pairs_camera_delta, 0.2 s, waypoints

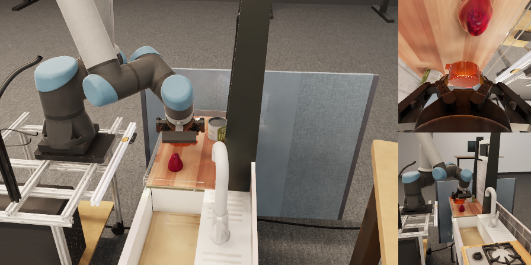R -55 2 1166, -1 35 94, -100 0 -2, 77. Camera 668, 0 -85 -53

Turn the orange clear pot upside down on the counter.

position x=+0 y=+14 z=+9 rotation rx=+3.5 ry=+0.2 rz=+0.0 grip=-40
